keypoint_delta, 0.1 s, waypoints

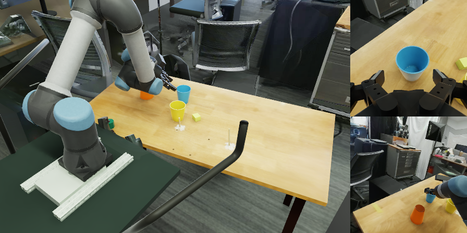R -10 800 1312, 71 68 18, 24 0 -97, 85. Camera 909, 0 61 79, 100 0 0

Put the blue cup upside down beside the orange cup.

R507505503515496492498497479
